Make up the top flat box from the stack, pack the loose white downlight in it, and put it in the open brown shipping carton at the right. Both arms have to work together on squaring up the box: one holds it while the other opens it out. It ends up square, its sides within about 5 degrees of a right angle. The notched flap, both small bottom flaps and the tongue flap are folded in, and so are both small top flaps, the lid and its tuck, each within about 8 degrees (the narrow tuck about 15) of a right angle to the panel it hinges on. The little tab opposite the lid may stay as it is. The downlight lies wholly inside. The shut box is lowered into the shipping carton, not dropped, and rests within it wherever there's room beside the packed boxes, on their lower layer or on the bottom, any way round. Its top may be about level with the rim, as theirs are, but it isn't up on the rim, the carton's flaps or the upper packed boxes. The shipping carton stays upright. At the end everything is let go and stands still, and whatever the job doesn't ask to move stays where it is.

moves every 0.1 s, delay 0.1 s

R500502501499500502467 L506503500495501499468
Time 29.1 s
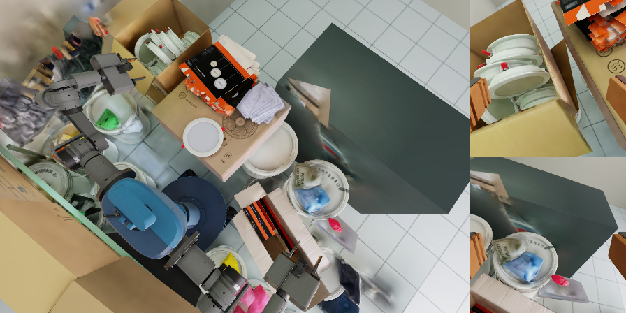C577 R560712228563538568578472444068 L407725397553563557545536418068

R498503503498500504467 L512505501489501497468
R497506506497501507492 L522509501480501494492
R496509507496501510500 L530513501474502492500
R496509507495501510500 L531512502473501492500
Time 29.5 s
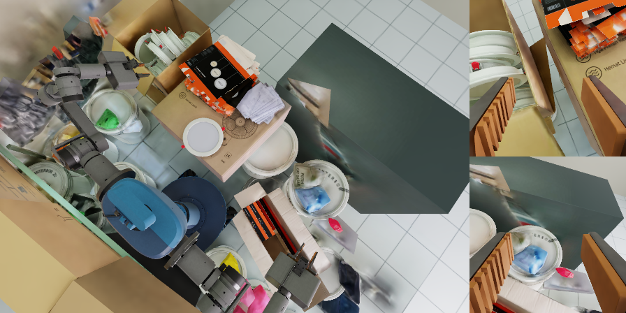C577 R560715229559547565579479443037 L416729398560571537545509411038

R496509507495501510500 L530509503472500491500
R495509508495501511500 L531507506473498490500
R495509508495501510500 L531506508473497490500
R494509508494501510500 L529504512473496490500
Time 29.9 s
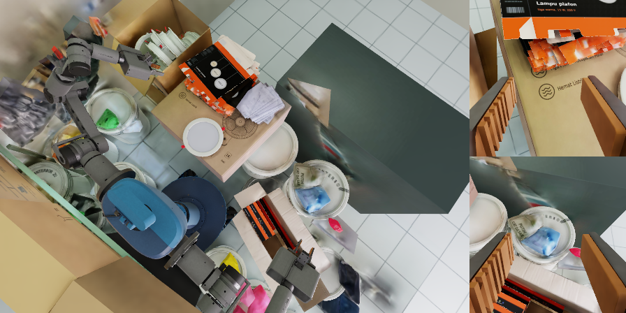C577 R559719232552561560581488442037 L430733400570571508545465418038

R493509508494502510500 L529503515474495490500
R493509508495502510500 L527502520475493489500
R493509507495502510500 L526503523474492489500
R493509508494502509500 L524504528475490490500
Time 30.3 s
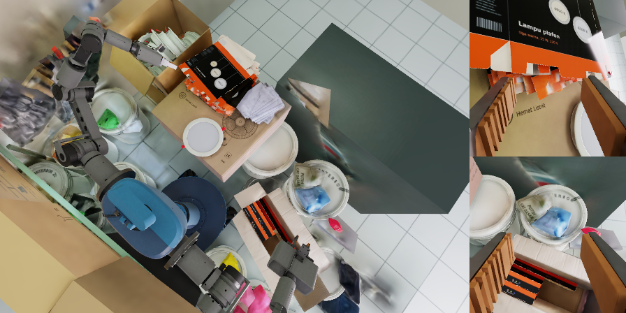C577 R557723234545571554580495440037 L441734407579561491544434439038

R492508508494503509500 L523505532475489490500
R491508508494503509500 L520507537476489489500
R490508508493502509500 L517508541477487489500
R491507507494502508500 L512510537481488492500
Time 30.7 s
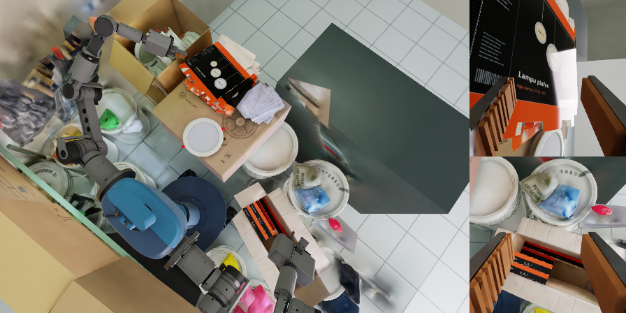C577 R553727237535583544577502436037 L452738423590540486538409481038

R492507506495502507500 L506510533485490493500
R494505505496502505500 L504506524489493495500
R496503504498501503500 L502504516493495497500
R497501503 L501501508497497498500
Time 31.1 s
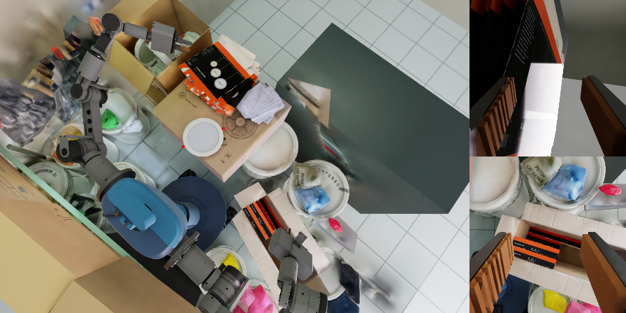C577 R551729239529588538575504434037 L454742434594532490532405501038

R498500502 L499499503
L499498501
L498498502
L498498502
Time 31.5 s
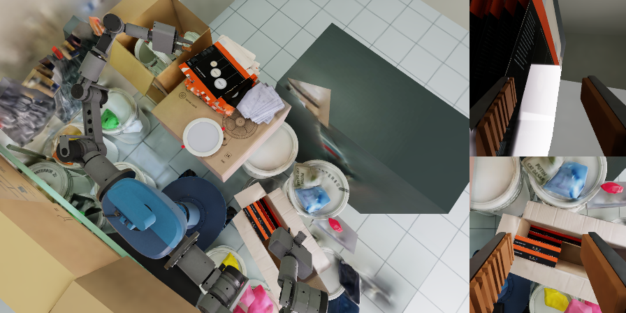C577 R551729239529588538575504434037 L455742434595531491532405501038

L499498501
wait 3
L498510497498501499500
L495520494497502498500
L495520493
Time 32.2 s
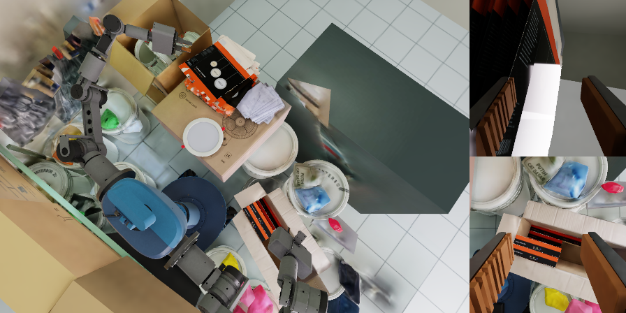C577 R551729239529588538575504434037 L453746433595529489530405503038

L497517493
L500512493
L503508492
L505505493500500500487
